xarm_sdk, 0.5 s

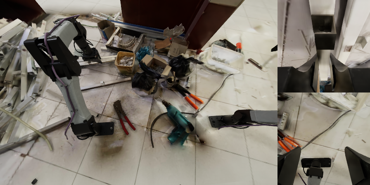R 273 -450 316, 48 -2 -87, -1 -100 1, 87. L 490 432 28, -1 -2 -100, 99 14 -1, 20. Camera 30 165 526, 35 -4 -94, -6 -100 3
right.set_servo_cartesian([272.7, -449.7, 316.1, 179.3, -29.0, -0.5])
right.set_gripper_position(850)
left.set_servo_cartesian([490.1, 432.2, 28.5, -179.5, 1.2, 98.3])
left.set_gripper_position(196)

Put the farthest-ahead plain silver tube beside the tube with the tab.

right.set_servo_cartesian([272.7, -449.7, 316.2, 179.3, -29.0, -0.5])
left.set_servo_cartesian([489.2, 435.9, 13.4, -179.4, -0.1, 98.5])
left.set_gripper_position(0)
